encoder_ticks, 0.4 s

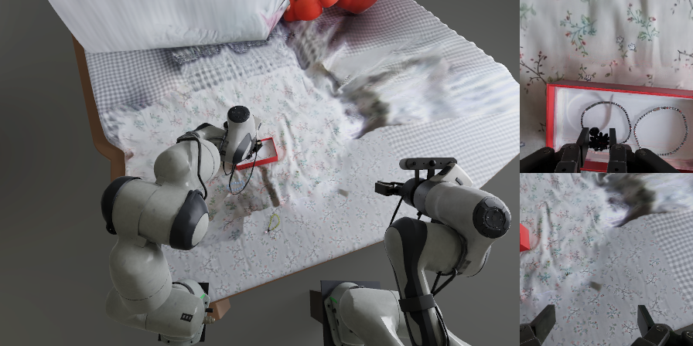R joints -5 -65 -5 -162 -1 125 -10, 346 -352 393, 47 0 -88, 4 -100 2, 88. L joints -11 25 -10 -119 2 147 -41, 566 92 73, 5 -6 -100, 33 -94 8, 25. Camera 75 49 1190, 35 -1 -94, 2 -100 2
1991,1314,1987,201,2036,3466,1929,88,1927,2333,1936,694,2075,3719,1579,25

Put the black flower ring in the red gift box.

1991,1314,1987,201,2036,3466,1929,88,1927,2357,1936,720,2076,3720,1581,0
